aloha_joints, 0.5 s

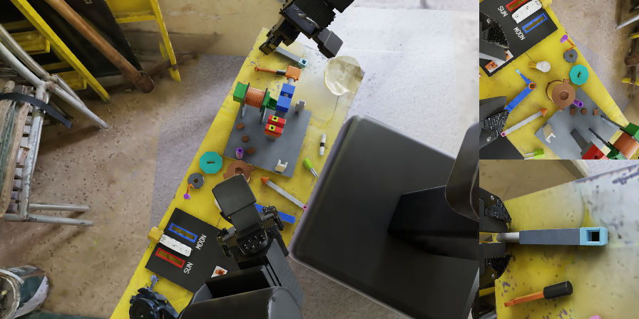R joints -49 -50 77 -92 71 -25 50, 470 -238 17, 38 -2 -92, 6 100 0, 12. L joints -105 85 -104 -134 117 65 30, 307 255 238, 23 -20 -95, -61 -79 2, 46. Camera 314 268 913, 9 -18 -98, -90 -44 0
[-1.830, 1.483, -1.817, -2.346, 2.045, 1.131, 0.521, 0.55, -0.858, -0.871, 1.340, -1.600, 1.242, -0.444, 0.868, 0.14]

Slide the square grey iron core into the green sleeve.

[-1.830, 1.483, -1.817, -2.346, 2.045, 1.131, 0.521, 0.56, -0.911, -0.909, 1.296, -1.719, 1.136, -0.488, 0.994, 0.00]
